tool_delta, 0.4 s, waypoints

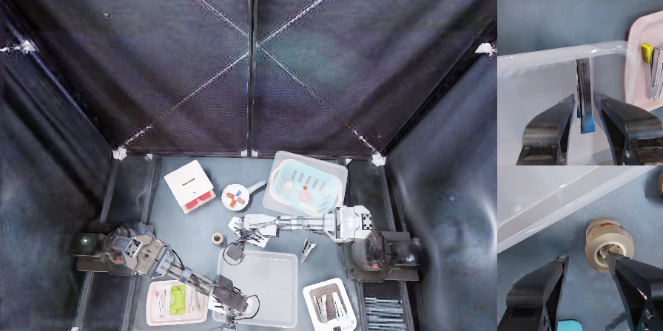R 15 1189 270, -1 100 0, -85 -1 52, 38. L -75 1218 41, -27 96 3, -96 -27 8, 21. Camera 1250, 1 90 44, 100 -1 0

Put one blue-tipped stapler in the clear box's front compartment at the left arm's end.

R499498504501499500499 L500500503499500500498
